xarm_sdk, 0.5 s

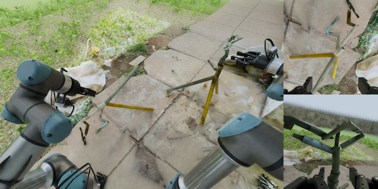R 799 -416 495, 67 70 -22, 74 -66 15, 52. L 371 361 428, 49 0 -87, 1 100 0, 88. Camera 4 -19 945, 63 15 -76, 23 -97 0
right.set_servo_cartesian([798.8, -416.1, 495.4, 145.6, -74.3, 81.6])
right.set_gripper_position(504)
left.set_servo_cartesian([370.9, 360.9, 427.6, 179.9, 29.1, 179.2])
left.set_gripper_position(850)

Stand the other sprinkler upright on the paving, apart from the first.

right.set_servo_cartesian([797.8, -417.1, 495.4, 145.7, -74.1, 81.5])
right.set_gripper_position(507)
